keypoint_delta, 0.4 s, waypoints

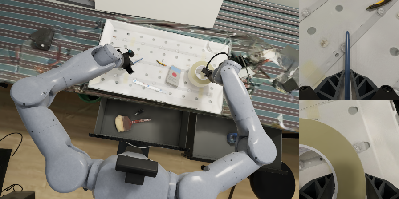R 411 945 301, 13 97 22, 87 -1 -49, 30. L -19 969 376, 42 87 26, 54 -1 -84, 7. Camera 1015, 8 98 18, 100 -8 0

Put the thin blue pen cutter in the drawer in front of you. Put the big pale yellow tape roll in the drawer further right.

R500497500525500487473501517 L499492501497500510504499498
